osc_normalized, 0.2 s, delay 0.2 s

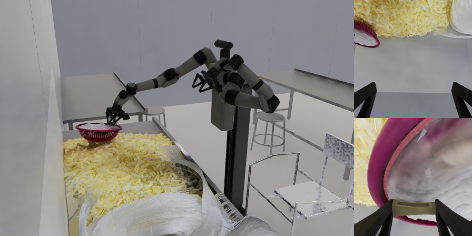R 679 -151 238, 37 -12 -92, 79 57 24, 49. L 274 252 522, 77 0 -64, -1 100 -1, 89. Camera 899 1707 932, -31 -89 -34, -94 33 0

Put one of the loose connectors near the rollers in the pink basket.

[0.001, 0.000, 0.003, 0.000, 0.000, 0.000, -0.48, 0.000, 0.000, 0.000, 0.000, 0.000, 0.000, -0.98]
